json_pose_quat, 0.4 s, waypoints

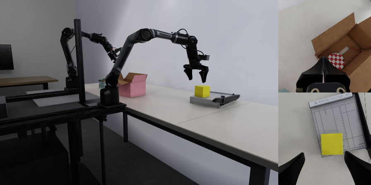R 455 -486 144, 33 3 -95, -7 -100 -5, 90. L 307 120 203, 46 -29 -84, -53 -85 0, 0. Camera -471 -1174 271, 58 79 -18, 80 -60 -1
{"right": {"position": [0.455, -0.486, 0.144], "rotation": [0.020, -0.985, 0.040, -0.165], "gripper": 0.090}, "left": {"position": [0.307, 0.120, 0.203], "rotation": [0.080, 0.921, -0.265, 0.274], "gripper": 0.000}}

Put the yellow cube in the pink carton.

{"right": {"position": [0.457, -0.506, 0.150], "rotation": [0.002, -0.984, 0.019, -0.175], "gripper": 0.091}, "left": {"position": [0.307, 0.120, 0.202]}}
